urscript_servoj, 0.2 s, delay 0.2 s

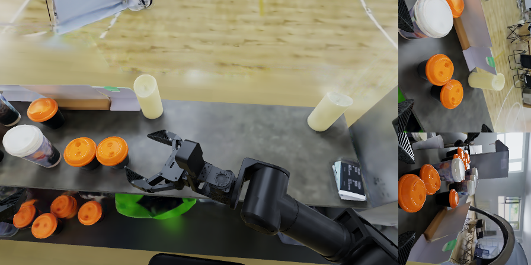R joints -38 -27 58 -124 -49 31 -5, 378 211 146, 33 93 -16, 94 -34 -3, 95. L joints 23 26 71 -152 -4 75 -95, 273 437 172, 75 -32 -57, -39 -92 0, 95. Camera 159 12 665, 48 6 -87, 12 -99 0
servoj([-0.6655, -0.4713, 1.0189, -2.1671, -0.8580, 0.5343, -0.0802]) # right
rq_move(0) # right
servoj([0.3992, 0.4521, 1.2424, -2.6514, -0.0617, 1.3145, -1.6537]) # left
rq_move(0) # left

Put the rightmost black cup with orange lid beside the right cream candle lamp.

servoj([-0.7710, -0.5013, 1.2012, -2.1039, -0.8870, 0.4938, -0.1428]) # right
